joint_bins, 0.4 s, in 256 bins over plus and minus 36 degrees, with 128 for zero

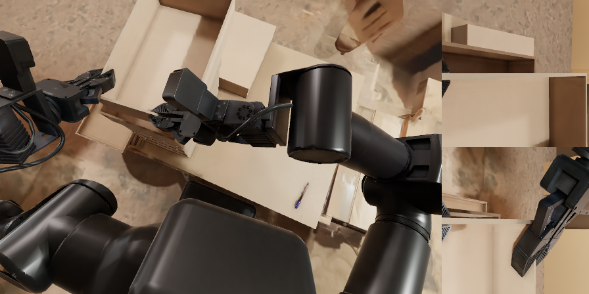R joints -77 -18 59 -124 -92 61 -7, 245 223 509, -8 84 -53, 100 9 0, 6. L joints 35 44 84 -148 150 72 69, 295 381 500, 79 5 -61, 8 -100 2, 6. Camera 157 29 951, 18 7 -98, 39 -92 0

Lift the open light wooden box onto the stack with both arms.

126 129 140 129 133 116 129 0 131 119 134 129 117 137 115 0
